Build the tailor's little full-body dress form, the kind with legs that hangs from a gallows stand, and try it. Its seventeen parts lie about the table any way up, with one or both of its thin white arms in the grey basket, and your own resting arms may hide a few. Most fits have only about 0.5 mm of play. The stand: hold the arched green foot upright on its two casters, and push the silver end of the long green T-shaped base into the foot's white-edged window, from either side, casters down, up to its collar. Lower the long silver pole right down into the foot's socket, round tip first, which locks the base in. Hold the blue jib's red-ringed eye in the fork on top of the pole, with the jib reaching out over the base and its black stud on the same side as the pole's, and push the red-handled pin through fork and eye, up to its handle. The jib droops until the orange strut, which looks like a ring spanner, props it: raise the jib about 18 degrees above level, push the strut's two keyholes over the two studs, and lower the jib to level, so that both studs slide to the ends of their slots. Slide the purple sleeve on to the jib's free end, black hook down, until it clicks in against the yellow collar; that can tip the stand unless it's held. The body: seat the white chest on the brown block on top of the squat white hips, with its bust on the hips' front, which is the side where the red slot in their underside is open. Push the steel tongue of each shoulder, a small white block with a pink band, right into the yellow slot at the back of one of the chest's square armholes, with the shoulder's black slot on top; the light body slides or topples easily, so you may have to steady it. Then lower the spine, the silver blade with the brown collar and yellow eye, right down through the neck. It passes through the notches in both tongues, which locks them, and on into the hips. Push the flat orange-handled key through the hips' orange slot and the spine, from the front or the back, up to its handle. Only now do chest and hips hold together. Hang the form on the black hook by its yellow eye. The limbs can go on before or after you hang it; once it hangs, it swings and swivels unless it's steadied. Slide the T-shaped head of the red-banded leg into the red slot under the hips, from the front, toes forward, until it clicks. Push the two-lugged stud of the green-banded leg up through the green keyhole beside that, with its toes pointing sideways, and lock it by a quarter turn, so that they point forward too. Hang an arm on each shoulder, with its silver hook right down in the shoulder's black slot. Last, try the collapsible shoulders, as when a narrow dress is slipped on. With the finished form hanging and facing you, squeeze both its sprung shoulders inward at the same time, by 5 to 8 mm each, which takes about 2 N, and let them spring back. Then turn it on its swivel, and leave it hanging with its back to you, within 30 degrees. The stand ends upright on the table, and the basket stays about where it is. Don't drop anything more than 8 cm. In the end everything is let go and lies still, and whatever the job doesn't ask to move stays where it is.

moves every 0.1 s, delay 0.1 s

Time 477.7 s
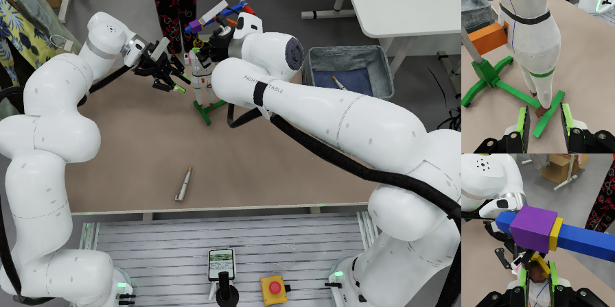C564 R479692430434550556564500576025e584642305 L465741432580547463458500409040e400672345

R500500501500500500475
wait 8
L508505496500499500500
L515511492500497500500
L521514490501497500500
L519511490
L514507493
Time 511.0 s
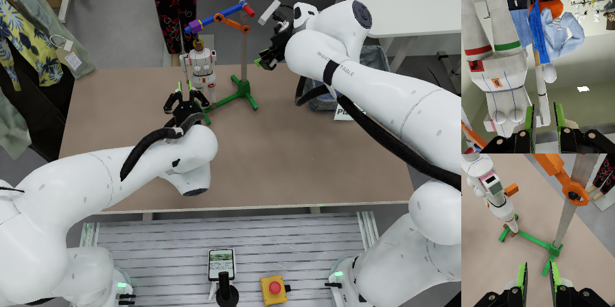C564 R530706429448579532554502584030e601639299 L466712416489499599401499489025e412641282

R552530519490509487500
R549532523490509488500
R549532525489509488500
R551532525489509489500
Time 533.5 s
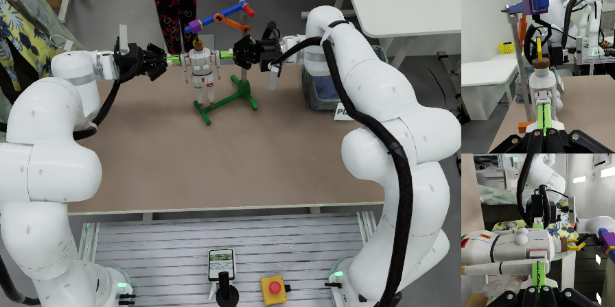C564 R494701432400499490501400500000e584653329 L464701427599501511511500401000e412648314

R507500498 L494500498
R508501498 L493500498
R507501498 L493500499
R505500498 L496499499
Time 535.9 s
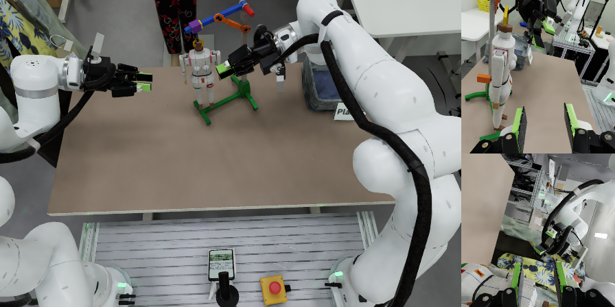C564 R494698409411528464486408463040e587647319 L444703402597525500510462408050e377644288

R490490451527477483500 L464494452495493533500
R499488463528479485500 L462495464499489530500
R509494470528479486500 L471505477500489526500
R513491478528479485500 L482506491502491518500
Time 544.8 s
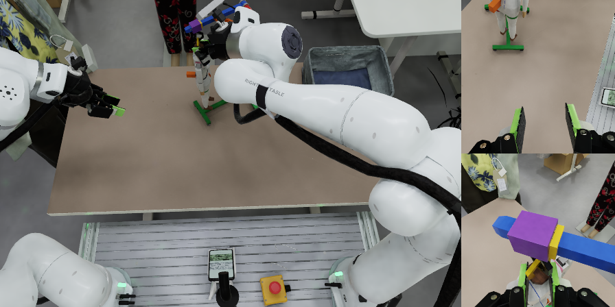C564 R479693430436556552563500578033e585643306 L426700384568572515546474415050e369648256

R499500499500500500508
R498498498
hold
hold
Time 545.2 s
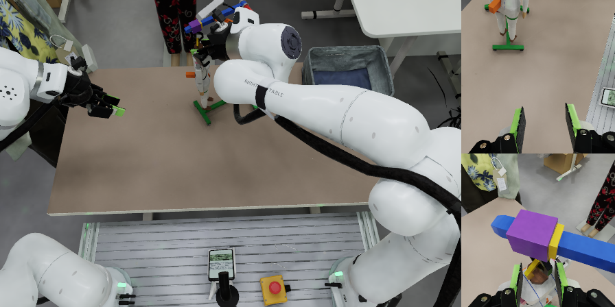C564 R478693430436556552563500578042e586642306 L426700384568572515546474415050e369648256

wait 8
R507494495
R513489489
R517485484
R517486484
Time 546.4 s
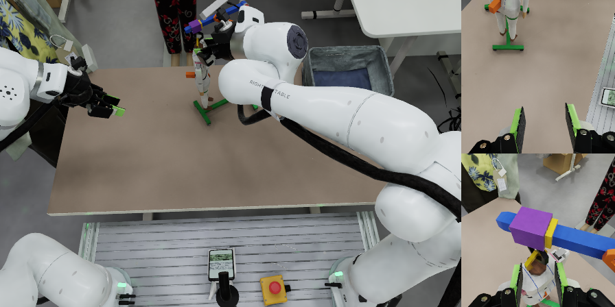C564 R483688426436556552563500578042e589641301 L426700384568572515546474415050e369648256

R515488487
R515489488
R511491490
R509493492
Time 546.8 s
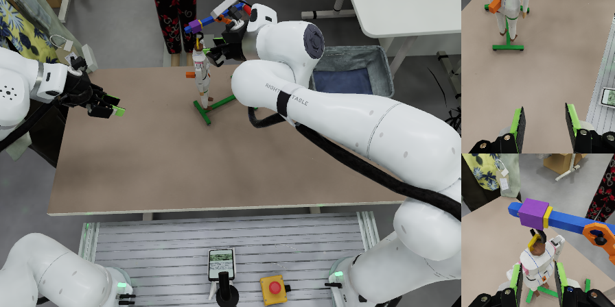C564 R489683421436556552563500578042e594639295 L426700384568572515546474415050e369648256

R503497497
hold
hold
hold
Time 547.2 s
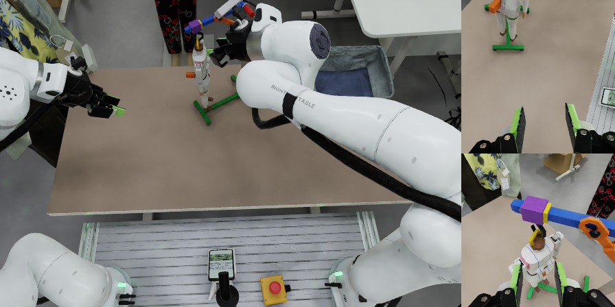C564 R490683420436556552563500578042e596639292 L426700384568572515546474415050e369648257

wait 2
R515502499499500498508 L509493513503499500490
R531504497498499495508 L517486526506498501490
R551507492496499493506 L532480539509497502492
R558507487495499492500 L539478544510497502500
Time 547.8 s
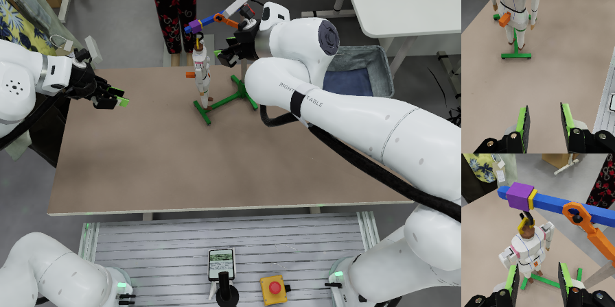C564 R502684420439562550563498578050e599639288 L433696394566572523549482414040e372646262

R560511483494500492500 L545478544510497500500
R558512481493500493500 L546481542509497499500
R557514477492500493500 L549485538509498498500
R557514474492500493500 L551487535508499498500
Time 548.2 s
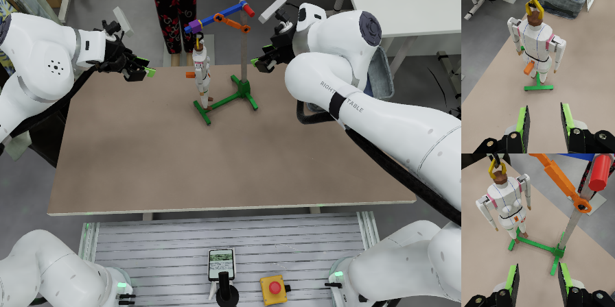C564 R528689414447573544563499578050e607639277 L452687412564568535552495415040e380642275

R554514470492500494500 L546492529506499497500
R552515468492500495500 L540494524505499497500
R549517466492500496500 L528496516504500497500
R547516464492499496500 L520496511503500498500
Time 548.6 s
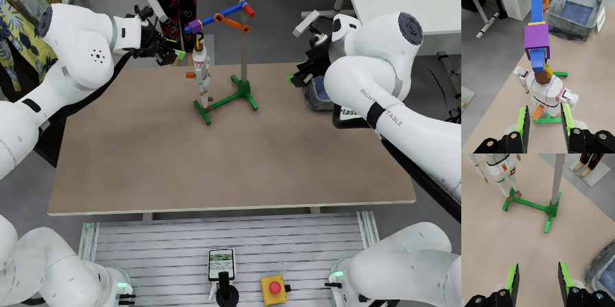C564 R551695402454582535563503577050e614642266 L470685423566563540552500415040e388640285

R538514467493499497500 L508498506
R531512471494500498500 L502499502
R520510479496500499500
R515507483497499499500
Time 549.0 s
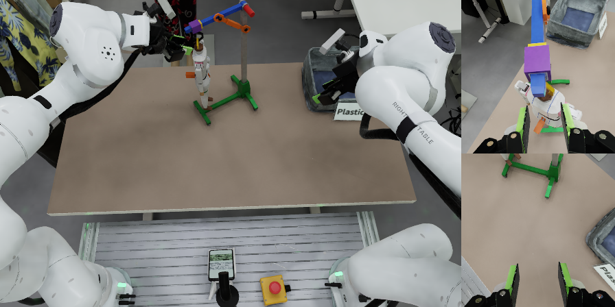C564 R564700392457586528563507577050e618645257 L472685424567562541552501415040e390640288

R507503491
R502501497
hold
hold
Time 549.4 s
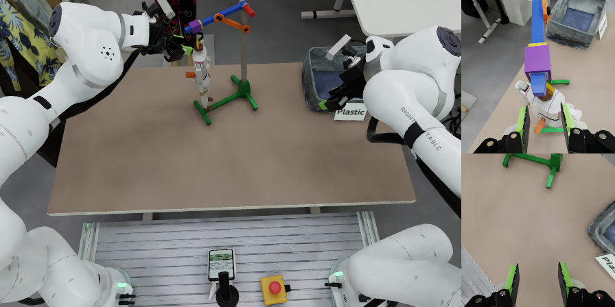C564 R567701388458587526563508577050e619647255 L471685424567562541552501415040e391640288

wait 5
L507506503
L514511507
L519515510
L519513511
L513509508
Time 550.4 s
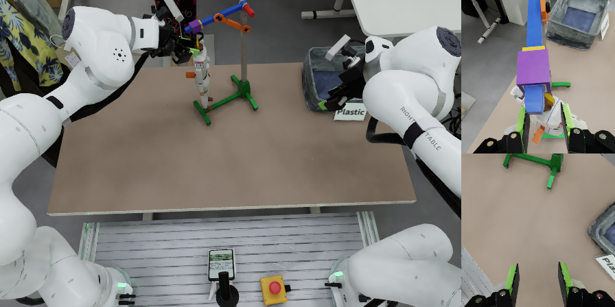C564 R567701388458587526563508577050e619647255 L478690427567562541552501415040e394640291

L510507507
L505503504
L502500502
L500499501500500500460
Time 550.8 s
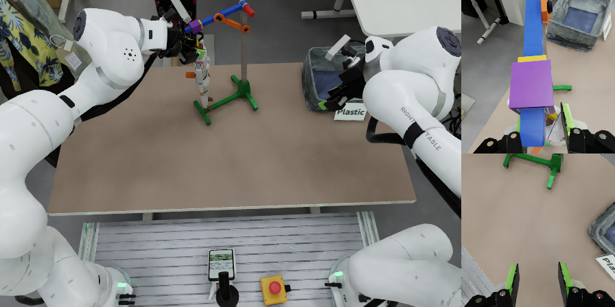C564 R567701388458587526563508577050e619647255 L480692429567562541552501415040e397641294

L501499500500500500460
L501500500500500500463
L501500501500500500473
L500500501500500500473
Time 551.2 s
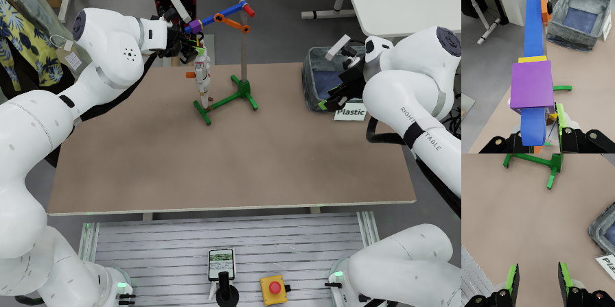C564 R567701388458587526563508577050e619647255 L480692429567562541552501415027e397641294

L501500501500500500473
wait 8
L500501500500495500490
L499501500500489500490
L500501498500485501490
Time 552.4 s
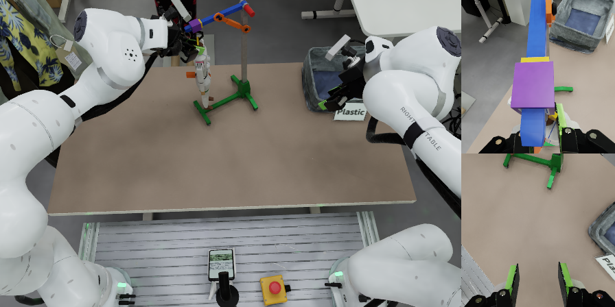C564 R567701388458587526563508577050e619647255 L480692430564561547559500419027e397641293

L500502496500485501490
L498502499500483501490
L497502500500481501490
L498502498500480501490
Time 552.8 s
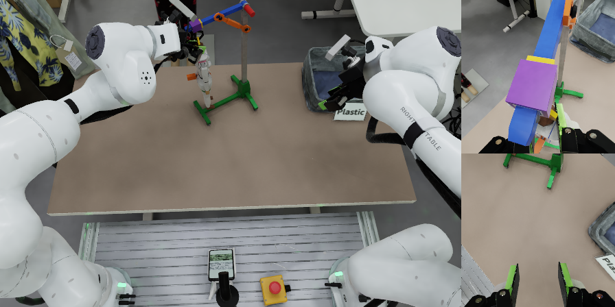C564 R567701388458587526563508577050e619647255 L480692430550562561577499437027e397640290

L498502498500483501490
L499502498501488501490
L499501499501488501490
L499501499500489501490
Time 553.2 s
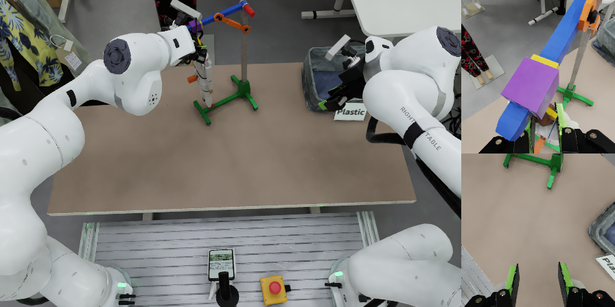C564 R567701388458587526563508577050e619647255 L480692430537562570589499454027e400640288

L499501499500485501490
L499502498500483501490
L499501499501486501490
L499501499501484501490
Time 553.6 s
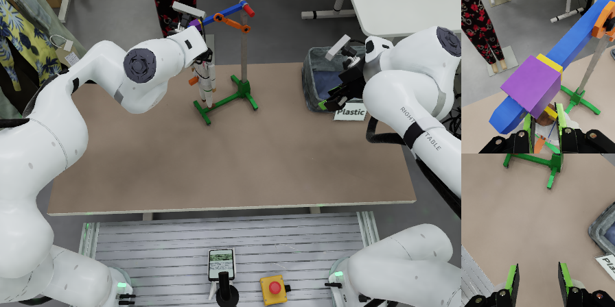C564 R567701388458587526563508577050e619647255 L480692430523562575596500471027e402640288

L499501500500480500490
L500501501501476502490
L500500501500477501490
L499501501501478501490
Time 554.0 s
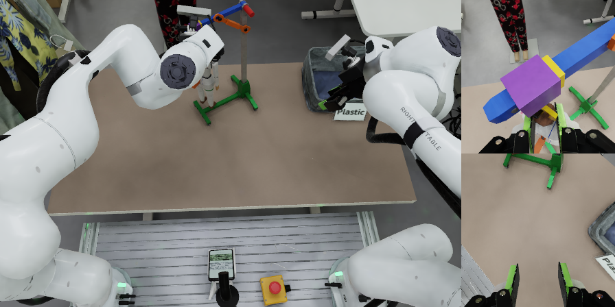C564 R567701388458587526563508577050e619647255 L480692430496562578600500506027e406641290

L499501501500479501490
L500501500500479501490
L500500500500480501490
L500501501501481501490
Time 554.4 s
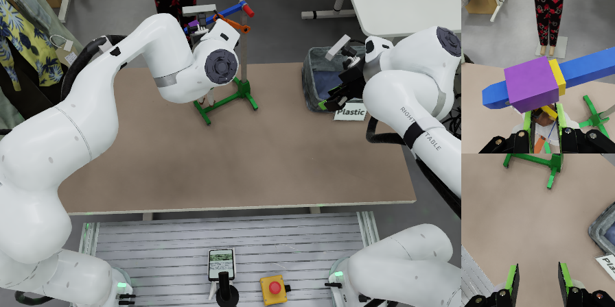C564 R567701388458587526563508577050e619647255 L479692430472562573593500536027e410643299

L500501500501483500490
L500501500500484500490
L500501500500486500490
L501501500500487501490
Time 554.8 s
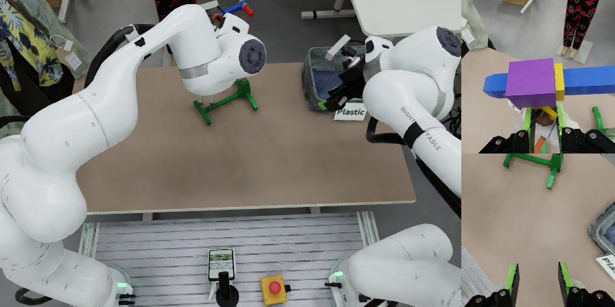C564 R567701388458587526563508577050e619647255 L479692430455562565582500557027e416647308

L501501500500493501490
hold
hold
hold
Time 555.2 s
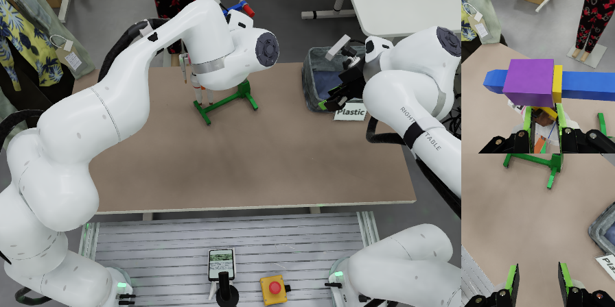C564 R567701388458587526563508577050e619647255 L479692430450561561578501563027e419649312

hold
L500501500500500499515
L500501500500500499515
L500501500500500500515
